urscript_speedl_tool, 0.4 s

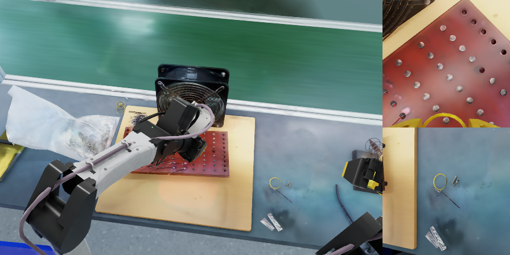R 391 742 346, -39 76 52, 85 52 -11, 94. L 10 841 504, 39 81 45, 74 2 -67, 25. Camera 968, 0 84 55, 100 0 0

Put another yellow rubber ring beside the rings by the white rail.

speedl(in_tool([0.000, 0.000, 0.000, 0.00, 0.00, 0.00]), a=5) # right
rq_move(0) # right
speedl(in_tool([-0.037, -0.106, -0.024, 0.09, 0.03, -0.13]), a=5) # left
rq_move(207) # left
